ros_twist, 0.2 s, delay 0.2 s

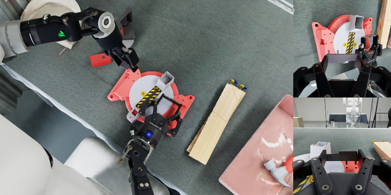R 432 -79 74, 99 4 -9, 4 -100 0, 64. L 428 90 159, -4 -45 -89, -2 -89 45, 65. Camera 138 -179 1102, 24 16 -96, 56 -83 0

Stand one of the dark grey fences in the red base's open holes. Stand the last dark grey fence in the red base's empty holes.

right_twist: {linear: {x: -0.002, y: -0.002, z: -0.016}, angular: {x: 0.00, y: 0.00, z: 0.00}}
right_gripper: {position: 0.061}
left_twist: {linear: {x: 0.000, y: 0.000, z: 0.000}, angular: {x: 0.00, y: 0.00, z: 0.00}}
left_gripper: {position: 0.062}
